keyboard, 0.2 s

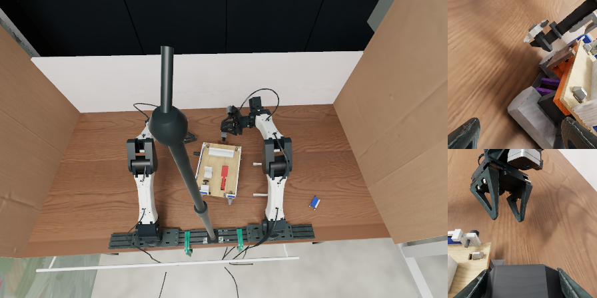R 4 825 631, -92 39 9, 12 5 99, 49. L -156 911 618, 92 39 6, 32 -63 -71, 62. Camera 1010, 0 86 52, 100 0 0

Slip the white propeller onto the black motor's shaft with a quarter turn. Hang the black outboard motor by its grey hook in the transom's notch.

R> f1 s1 x44 L> x1
